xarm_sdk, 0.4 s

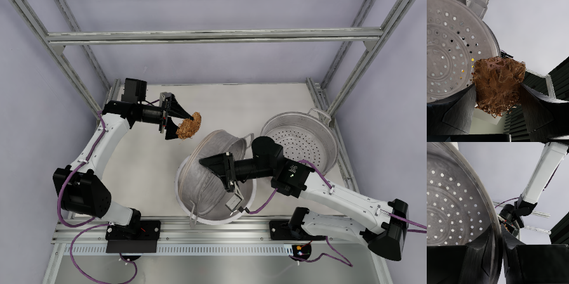R 127 27 336, -8 98 -19, -16 17 97, 10. L 258 79 340, 0 -97 -25, 33 -23 91, 64. Camera -165 -16 953, 51 2 -86, 1 -100 -2
right.set_servo_cartesian([127.4, 27.3, 336.5, 101.0, 8.5, -173.9])
right.set_gripper_position(104)
left.set_servo_cartesian([257.7, 79.1, 340.0, 105.3, 18.9, 5.1])
left.set_gripper_position(650)

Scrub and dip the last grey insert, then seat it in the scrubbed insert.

right.set_servo_cartesian([121.6, 20.9, 335.4, 97.5, 10.9, -173.9])
right.set_gripper_position(0)
left.set_servo_cartesian([271.3, 89.5, 314.6, 110.3, 21.7, 10.8])
left.set_gripper_position(244)
